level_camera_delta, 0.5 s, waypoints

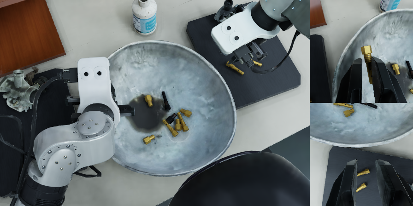R 137 549 314, -37 92 -11, -54 -12 83, 21. L -91 567 259, -4 64 77, 100 0 5, 9. Camera 690, 0 93 37, 100 0 0

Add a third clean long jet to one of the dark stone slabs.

R464513463501455496501 L432482481499503500491
